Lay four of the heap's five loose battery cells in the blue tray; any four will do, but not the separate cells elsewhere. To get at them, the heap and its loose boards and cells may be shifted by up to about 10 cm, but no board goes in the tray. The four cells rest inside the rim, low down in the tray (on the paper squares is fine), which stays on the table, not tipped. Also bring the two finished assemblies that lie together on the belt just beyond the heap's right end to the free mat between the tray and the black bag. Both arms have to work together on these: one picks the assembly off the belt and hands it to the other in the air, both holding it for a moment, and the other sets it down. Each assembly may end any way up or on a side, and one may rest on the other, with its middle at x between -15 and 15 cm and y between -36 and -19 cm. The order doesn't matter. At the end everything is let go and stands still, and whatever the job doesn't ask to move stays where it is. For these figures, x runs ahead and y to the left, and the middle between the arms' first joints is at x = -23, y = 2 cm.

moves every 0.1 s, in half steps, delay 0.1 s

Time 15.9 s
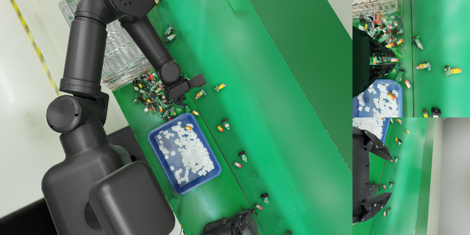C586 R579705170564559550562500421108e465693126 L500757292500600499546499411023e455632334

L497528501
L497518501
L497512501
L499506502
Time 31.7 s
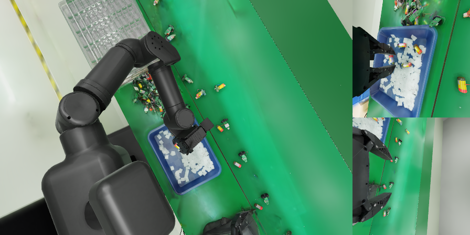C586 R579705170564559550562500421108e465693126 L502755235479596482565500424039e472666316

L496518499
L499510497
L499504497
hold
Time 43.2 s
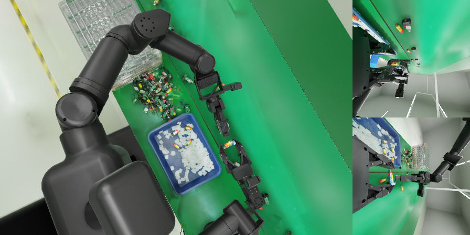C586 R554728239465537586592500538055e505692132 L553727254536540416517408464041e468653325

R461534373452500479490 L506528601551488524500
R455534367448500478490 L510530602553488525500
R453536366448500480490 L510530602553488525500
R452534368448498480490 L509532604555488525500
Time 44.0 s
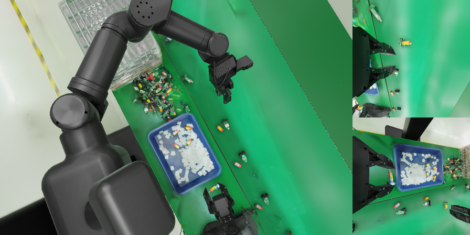C586 R540741189486591539593498538055e496669097 L554741294520595475551468420041e473641327

R446532372449498482490 L510526581543490521500e555488468
R448538394457498488490 L505518564531492514500
R454540418467498492490 L503512542519494507500
R472544451480498497490 L500506523511496504500
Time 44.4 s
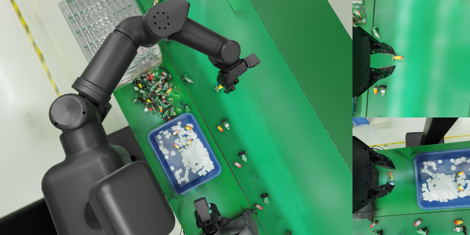C586 R533747165500600507593498538055e497658091 L556746308508600502557497418041e482640322

R480548479491498501490 L502502507
R497546490 L500502504
R499544497 L500500506
R503530497 L500500506
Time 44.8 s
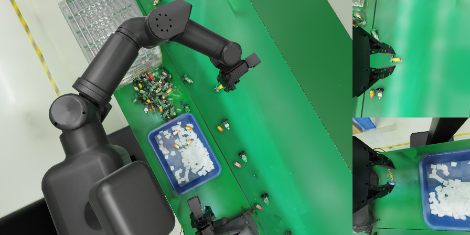C586 R530757161500600500592499539055e496660092 L556747309507600505558500418041e483640321

R501520496 L500500506
R501510498 L499500504
hold
hold
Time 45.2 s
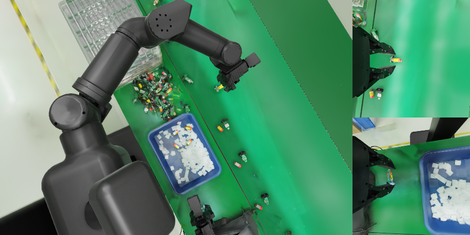C586 R530760161501600500592499538055e495662093 L556747309507600505558500419041e483640321

hold
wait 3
R501498498500500500524 L502520501
R500496500500500500524 L504538501
R498476499500500500521 L500550500499498502500
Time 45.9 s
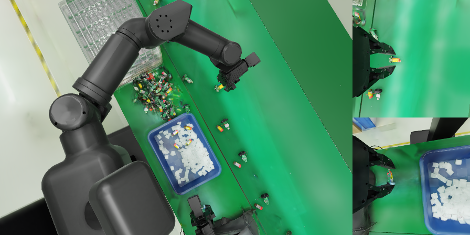C586 R530760160501600500592499539063e496662092 L556749310507600505559500419041e484641320

R498456499500500500509 L500550500
R500436500 L500540500
R498424499 L499530497
R500438500 L498520499
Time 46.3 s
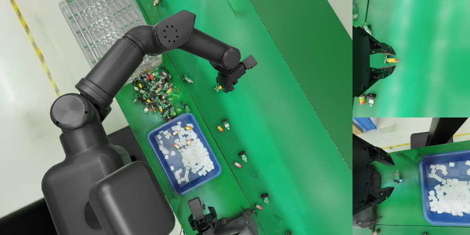C586 R530748160501600500592499538077e498657090 L557758310506600505560500420041e486645317

R498458499 L498514499
R497480497 L499508497
R496494499 L500504496
hold
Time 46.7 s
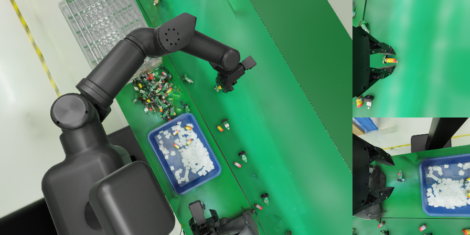C586 R530742160501600500592499539077e500652089 L557759311506600505560500420041e487646316

hold
hold
hold
hold
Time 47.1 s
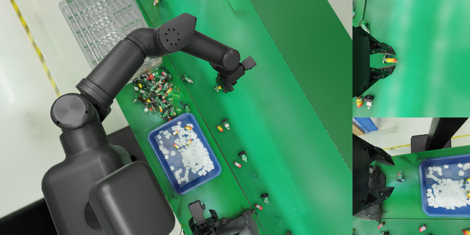C586 R530742160501600500592499539077e500652089 L557759310506600505560500420041e487646316

hold
hold
R500500500500500500507 L500500500500500500460
R500500500500500500507 L500500500500500500460
R505482510506500502505 L500496500500500500469
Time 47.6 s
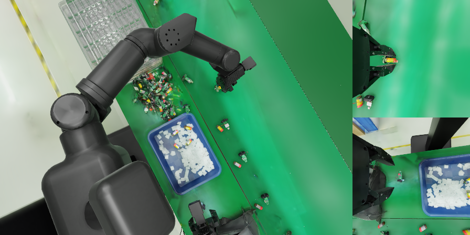C586 R530742160501600500592499539082e500652089 L556759310506600505559500420018e487646316

R508466523510500506500 L500494500500500500482
R523460552524500509500 L500474500498500499482
R530462578535500514500 L500456500499500497482
R547470595546504515500 L504440478488502491490
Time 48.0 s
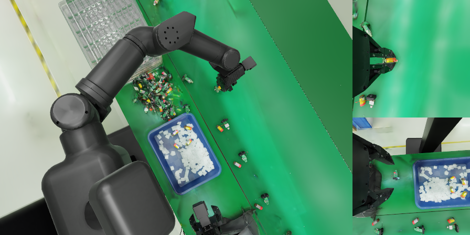C586 R531736171491598516592502540084e497656090 L556755310506600504559500419018e484644318

R556476611552504516500e477584538 L505434453477504487490
R561476615554504516500 L503440426463506479490
R557476618555504519500 L501450402452508473490
R555478618554504521500 L494458393449508472490
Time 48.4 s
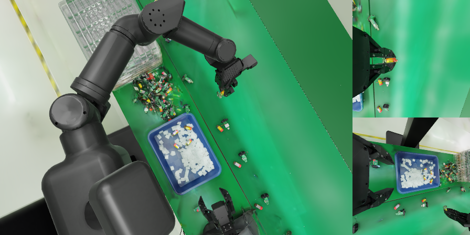C586 R540731195478582552592500539084e495671099 L557744295520595478553471421018e476641325

R552478621556502522500 L493462386445508470490
R551476623556502522500 L491464385445510470490
R550478620554502521500 L490464387445510470490
R546478610550500519500 L493464386445510470490
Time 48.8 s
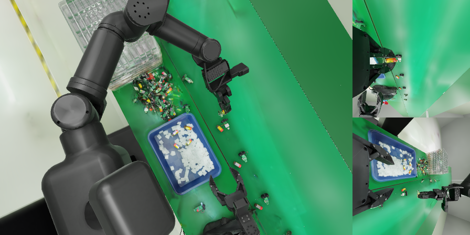C586 R549727219467551579592500538084e499685115 L557735270538571440535430438018e467646328

R541480599544500519500 L492466388447510471490
R530486572532502512500 L493470396450508474490
R520490548521502508500 L492474403454508476490
R511494521509500504500 L495484434470504484490
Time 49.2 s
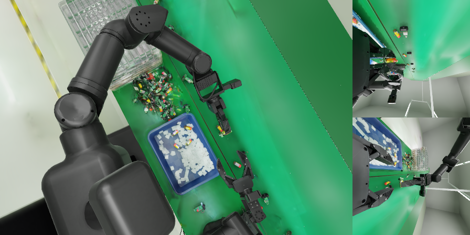C586 R555724234464527589593500538084e504693130 L555727247544534417514406469018e466653326

R505494508 L497492458482502491490e511516487
R501496503 L504492484491500495490e511504494
L501502496
L503500503
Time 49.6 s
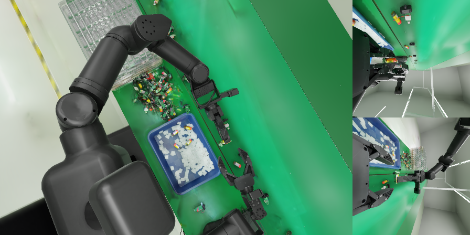C586 R555724235463527589592500538084e505694133 L555726242544526414510403476018e468657324

hold
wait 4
R492506521
R485512539
R478514547
